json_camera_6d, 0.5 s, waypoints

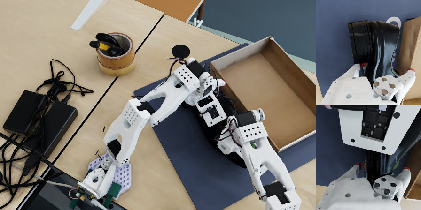R 169 97 690, 2 48 88, 77 -57 29, 70. L 103 -13 751, 11 40 91, 88 -47 10, 83. Camera 695, 1 -50 -87
{"right": {"position": [0.169, 0.097, 0.690], "rotation": [-0.639, -0.668, 0.381, 0.768, -0.571, 0.289], "gripper": 0.070}, "left": {"position": [0.103, -0.013, 0.751], "rotation": [-0.464, -0.789, 0.402, 0.879, -0.465, 0.103], "gripper": 0.083}}

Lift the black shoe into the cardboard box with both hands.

{"right": {"position": [0.172, 0.094, 0.692], "rotation": [-0.628, -0.683, 0.372, 0.778, -0.564, 0.276], "gripper": 0.010}, "left": {"position": [0.104, -0.011, 0.750], "rotation": [-0.464, -0.789, 0.402, 0.879, -0.465, 0.103], "gripper": 0.018}}
